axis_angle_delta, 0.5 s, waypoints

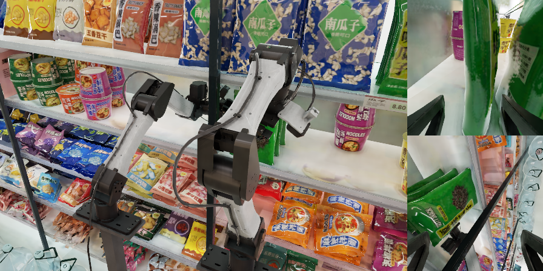R 226 -184 237, 54 20 -82, -84 20 -51, 98. L 551 8 97, 16 -99 -2, -98 -16 8, 60. Camera -536 -372 605, 79 39 -47, 44 -90 0

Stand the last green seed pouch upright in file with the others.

right rotation: 0.59 -0.49 -0.64 0.1
left position: -0.4 0.5 2.2; rotation: -0.09 -0.99 -0.08 2.2; gripper: 6.2
